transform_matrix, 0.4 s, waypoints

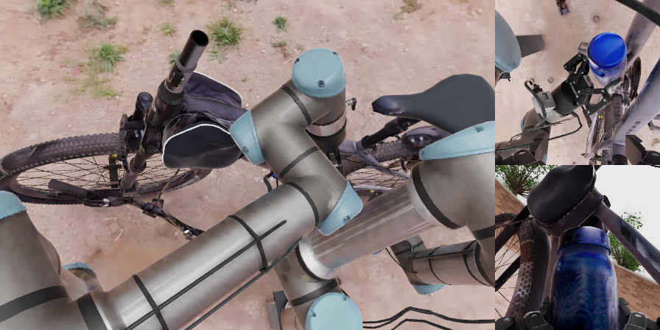R 381 -238 551, 72 67 19, 49 -68 55, 70. L 335 -286 724, -8 -33 -94, 100 -2 -8, 87. Camera 77 -2 1422, 35 -13 -93, -16 -98 8
right matrix: -0.498 0.488 0.717 0.381 0.302 -0.678 0.671 -0.238 0.813 0.551 0.191 0.551; gripper: 0.070
left matrix: -0.012 0.996 -0.083 0.335 0.945 -0.016 -0.328 -0.286 -0.328 -0.083 -0.941 0.724; gripper: 0.087

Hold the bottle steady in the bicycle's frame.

right matrix: -0.504 0.475 0.722 0.430 0.325 -0.670 0.667 -0.237 0.801 0.571 0.183 0.548; gripper: 0.030
